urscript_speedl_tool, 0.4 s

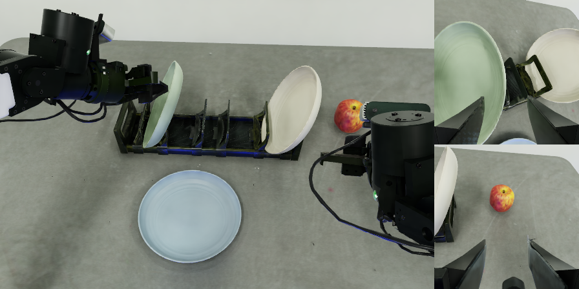R 248 414 346, 24 52 82, 97 -13 -21, 37. L -112 410 472, 58 59 56, 81 -44 -39, 41. Camera 612, 0 77 64, 100 0 0

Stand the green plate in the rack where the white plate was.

speedl(in_tool([0.000, 0.000, 0.000, 0.00, 0.00, 0.00]), a=5) # right
rq_move(144) # right
speedl(in_tool([0.000, 0.000, 0.043, -0.02, -0.01, 0.01]), a=5) # left
rq_move(162) # left
